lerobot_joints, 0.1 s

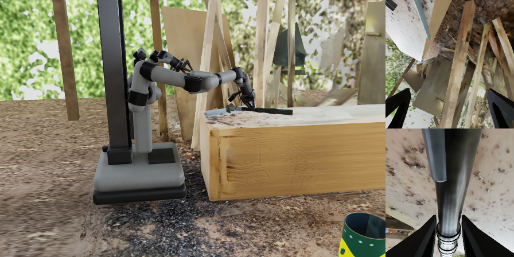R joints -76 25 -54 -74 -35 -27 -78, 591 -74 482, 37 -10 -93, 41 91 7, 29. L joints 46 69 127 -141 28 -38 -85, 278 251 622, 79 -5 -61, -30 84 -45, 89. Camera 10 -1809 1018, 13 93 -34, 99 -14 0
{"right_j1.pos": -75.5, "right_j2.pos": 25.4, "right_j3.pos": -54.3, "right_j4.pos": -74.0, "right_j5.pos": -35.5, "right_j6.pos": -27.1, "right_j7.pos": -77.8, "right_grip.pos": 32, "left_j1.pos": 45.9, "left_j2.pos": 69.3, "left_j3.pos": 127.0, "left_j4.pos": -140.9, "left_j5.pos": 28.1, "left_j6.pos": -37.9, "left_j7.pos": -84.7, "left_grip.pos": 99}

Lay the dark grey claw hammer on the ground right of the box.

{"right_j1.pos": -76.4, "right_j2.pos": 25.4, "right_j3.pos": -53.7, "right_j4.pos": -73.6, "right_j5.pos": -35.2, "right_j6.pos": -26.7, "right_j7.pos": -78.3, "right_grip.pos": 0, "left_j1.pos": 45.9, "left_j2.pos": 69.3, "left_j3.pos": 127.0, "left_j4.pos": -140.9, "left_j5.pos": 28.1, "left_j6.pos": -37.9, "left_j7.pos": -84.7, "left_grip.pos": 99}
